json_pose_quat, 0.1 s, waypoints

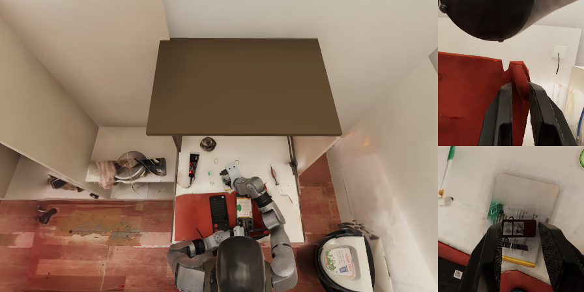R 368 -3 31, 42 25 -87, 44 -89 -4, 30. L 134 -123 108, 10 -95 29, -99 -8 8, 12. Camera 56 59 1055, 43 -1 -90, -1 -100 1
{"right": {"position": [0.368, -0.003, 0.031], "rotation": [0.078, -0.944, -0.216, -0.239], "gripper": 0.030}, "left": {"position": [0.134, -0.123, 0.108], "rotation": [0.564, 0.459, -0.380, 0.572], "gripper": 0.012}}

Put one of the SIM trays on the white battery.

{"right": {"position": [0.369, -0.003, 0.032], "rotation": [0.079, -0.942, -0.224, -0.238], "gripper": 0.028}, "left": {"position": [0.132, -0.123, 0.102], "rotation": [0.558, 0.469, -0.390, 0.562], "gripper": 0.000}}
